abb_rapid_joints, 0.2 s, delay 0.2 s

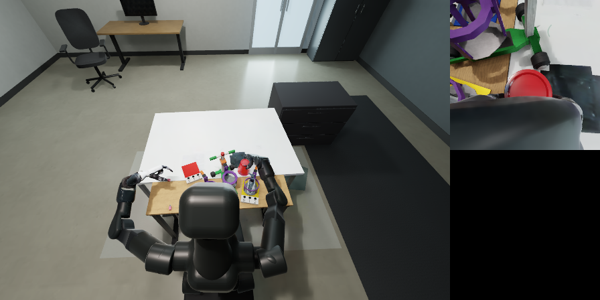R joints -64 -26 29 42 -33 12 46, 620 -166 95, -10 60 -79, 99 16 0, 63, tips -55 80 168, -60 160 179, -50 91 113, -69 94 108, -86 95 101. L joints -35 58 -7 21 -16 -12 -52, 458 324 192, -20 -68 -70, 91 -40 13, 52, tips -5 110 153, -4 183 159, 16 107 102, 27 112 103, 43 113 105. Camera -95 -35 1141, 63 1 -78, 2 -100 0
T_ROB_R: MoveAbsJ [-63.8,-26.0,28.7,41.7,-33.2,12.5,45.9], vmax, fine, tool0;
T_ROB_R: g_MoveTo 63.2;
T_ROB_R: Set_thumb [-55.2,80.5,167.9];
T_ROB_R: Set_index [-59.8,160.4,179.2];
T_ROB_R: Set_middle [-50.4,91.4,112.9];
T_ROB_R: Set_ring [-69.3,93.9,108.5];
T_ROB_R: Set_little [-86.4,95.4,101.3];
T_ROB_L: MoveAbsJ [-34.6,57.7,-6.9,20.8,-16.0,-12.4,-51.6], vmax, fine, tool0;
T_ROB_L: g_MoveTo 52.3;
T_ROB_L: Set_thumb [-4.9,110.5,152.6];
T_ROB_L: Set_index [-3.7,183.3,158.8];
T_ROB_L: Set_middle [16.1,107.2,101.6];
T_ROB_L: Set_ring [26.6,112.0,103.3];
T_ROB_L: Set_little [42.7,113.3,105.2];

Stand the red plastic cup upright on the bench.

T_ROB_R: MoveAbsJ [-65.0,-26.7,28.3,40.4,-33.1,13.4,48.3], vmax, fine, tool0;
T_ROB_R: g_MoveTo 59.1;
T_ROB_R: Set_thumb [-55.2,80.0,168.0];
T_ROB_L: g_MoveTo 58.2;
T_ROB_L: Set_thumb [-4.9,111.3,152.4];
T_ROB_L: Set_index [-3.7,183.2,158.8];
